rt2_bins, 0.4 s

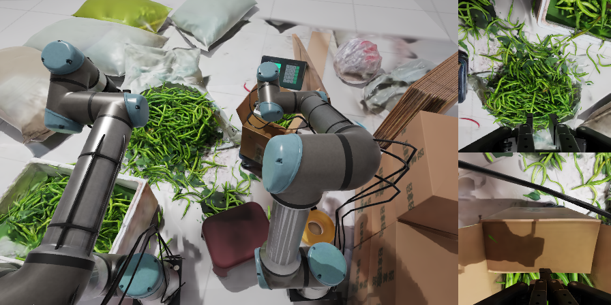R 629 -192 382, 21 -15 -97, 56 83 0, 1. L 503 359 621, 45 0 -89, 0 100 0, 25. Camera -136 21 1228, 57 -3 -82, -5 -100 0

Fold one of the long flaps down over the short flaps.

0 147 133 136 130 129 128 254 128 128 128 128 128 128 185
